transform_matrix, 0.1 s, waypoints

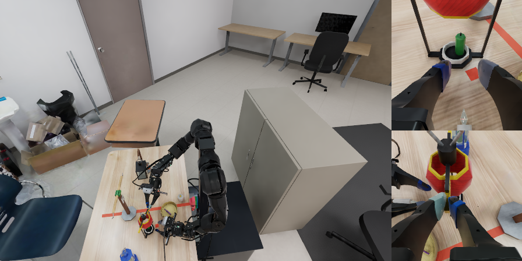R 316 64 146, 29 81 -51, 94 -34 -1, 6. L 282 131 46, 90 -34 -29, -35 -94 1, 31. Camera 123 560 1116, -10 -74 -66, -99 13 0
right matrix: 0.182 0.940 0.290 0.316 0.474 -0.342 0.812 0.064 0.862 -0.010 -0.507 0.146; gripper: 0.006
left matrix: 0.277 -0.348 0.895 0.282 -0.094 -0.937 -0.335 0.131 0.956 0.009 -0.293 0.046; gripper: 0.031

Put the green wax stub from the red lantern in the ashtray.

right matrix: 0.181 0.939 0.293 0.316 0.481 -0.345 0.806 0.064 0.858 -0.005 -0.514 0.146; gripper: 0.000
left matrix: 0.275 -0.346 0.897 0.302 -0.097 -0.938 -0.332 0.128 0.957 0.005 -0.292 0.036; gripper: 0.032
